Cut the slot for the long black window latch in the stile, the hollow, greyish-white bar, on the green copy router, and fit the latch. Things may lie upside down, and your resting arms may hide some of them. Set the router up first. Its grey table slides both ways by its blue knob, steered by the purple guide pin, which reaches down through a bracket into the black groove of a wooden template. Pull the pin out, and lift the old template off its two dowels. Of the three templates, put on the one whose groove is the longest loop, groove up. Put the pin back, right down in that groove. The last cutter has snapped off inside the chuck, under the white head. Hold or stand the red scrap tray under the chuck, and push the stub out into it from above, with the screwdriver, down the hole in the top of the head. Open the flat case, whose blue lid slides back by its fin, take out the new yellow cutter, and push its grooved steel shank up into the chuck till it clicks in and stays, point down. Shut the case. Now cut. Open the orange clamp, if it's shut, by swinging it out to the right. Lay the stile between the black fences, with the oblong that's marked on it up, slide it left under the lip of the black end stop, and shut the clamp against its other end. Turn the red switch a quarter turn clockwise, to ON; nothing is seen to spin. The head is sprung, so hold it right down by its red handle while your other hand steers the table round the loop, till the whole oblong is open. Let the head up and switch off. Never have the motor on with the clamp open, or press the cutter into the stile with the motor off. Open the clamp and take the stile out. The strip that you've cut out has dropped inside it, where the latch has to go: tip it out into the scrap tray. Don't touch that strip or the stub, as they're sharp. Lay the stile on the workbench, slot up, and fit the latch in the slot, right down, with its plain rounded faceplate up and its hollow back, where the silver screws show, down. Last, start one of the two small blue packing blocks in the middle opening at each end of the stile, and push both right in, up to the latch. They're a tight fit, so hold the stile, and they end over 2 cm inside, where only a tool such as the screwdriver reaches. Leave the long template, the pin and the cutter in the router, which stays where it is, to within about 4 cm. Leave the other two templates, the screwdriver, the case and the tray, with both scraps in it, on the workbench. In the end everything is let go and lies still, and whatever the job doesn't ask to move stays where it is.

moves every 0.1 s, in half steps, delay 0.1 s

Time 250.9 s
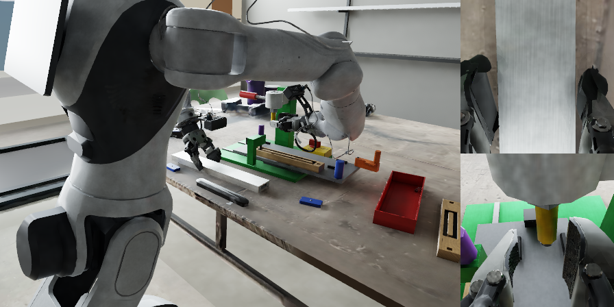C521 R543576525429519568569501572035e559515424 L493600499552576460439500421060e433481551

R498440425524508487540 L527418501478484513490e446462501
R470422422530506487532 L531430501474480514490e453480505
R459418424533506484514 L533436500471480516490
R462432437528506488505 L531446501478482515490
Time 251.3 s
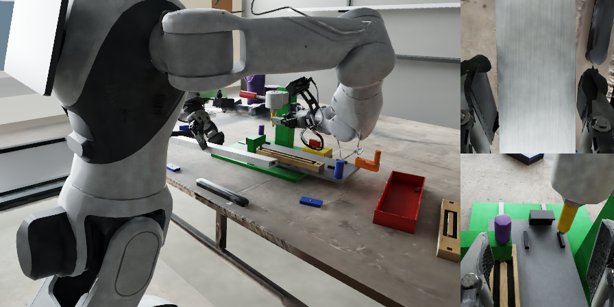C521 R541565512435514575572480567077e564507407 L496588498548575453450480416060e425474551

R472446454521504491500e501492416 L528452503480484514490
R477458461519504490500e496500427 L524456502480486514490e483498502
R480452464520506493500 L524458504481486512490e483500504
R472444446531508485500 L531440500469478517490
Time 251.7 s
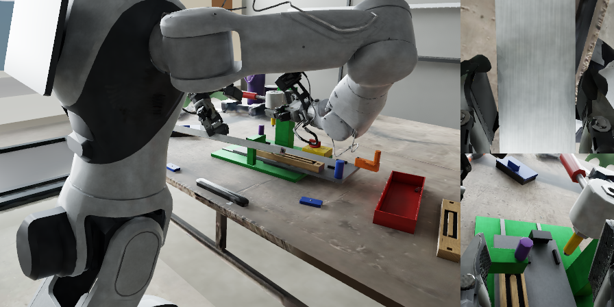C521 R535554502439505579572463558080e564504387 L500579498544572447466459416060e422472550

R468432430543510478500 L535426499461472525490
R476440430545510478500 L543418502460470527490
R485450438547512477500 L541418502462470528490
R496468450547512477500e479530445 L541418502463472526490e484506506
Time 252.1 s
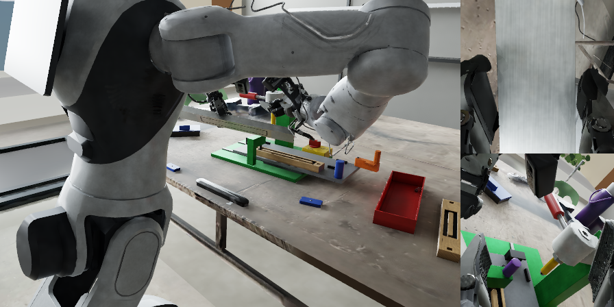C521 R531542489445489583566434535080e560506372 L506564497542564435497430429060e421470550

R503482455545512478500e485530467 L539420501460472527490e481514510
R510490461545512478500 L539418500458468527490
R510492461545512476500 L537420499460470527490
R505498479524506487500 L537418501460472527490
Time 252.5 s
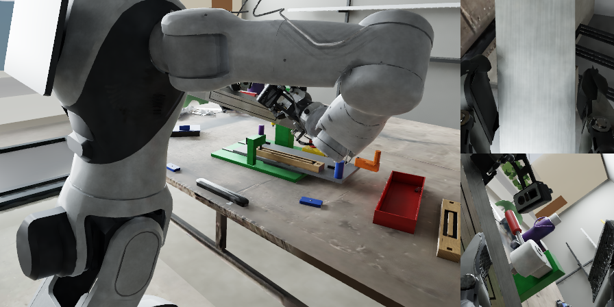C521 R533538482449469580554416502080e558510366 L512549496544553427529415455060e418471550

R501504494 L539418501458470527490e484512508
L537418501458470527490e479514509
L535418501458470529490
L521450499478484515490
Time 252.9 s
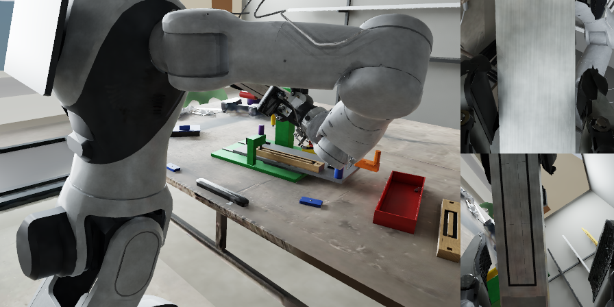C521 R533539481449469580553415501080e558510366 L518535495549542424552416487060e416472551

L508480502
L503494503
L504494501
L502494500
